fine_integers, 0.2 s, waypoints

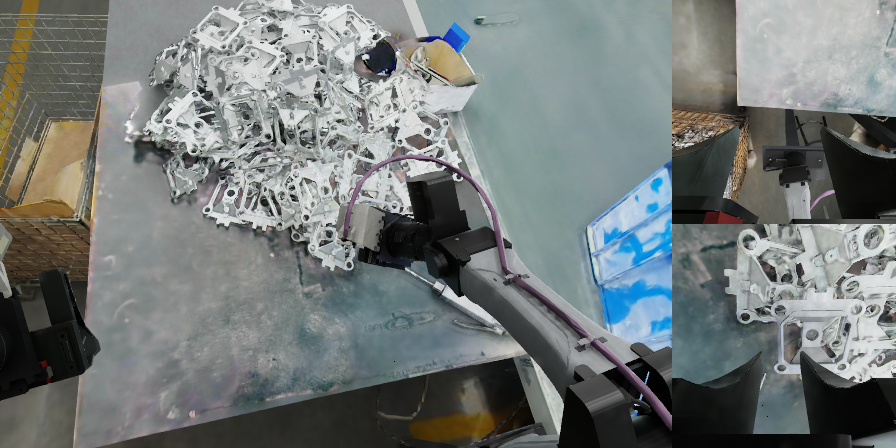R 393 -148 88, 50 50 -70, 86 -40 32, 38. L 270 279 304, 47 1 -88, 2 -100 0, 87. Camera 124 -4 763, 43 -11 -90, -25 -97 0
39271,-14818,8765,-22595,-16412,-11538,3834,27015,27891,30431,-30446,-366,-7578,8700

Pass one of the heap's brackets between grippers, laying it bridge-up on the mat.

39389,-14705,8119,-22586,-16429,-11471,3728,27022,27890,30446,-30443,-363,-7591,8700
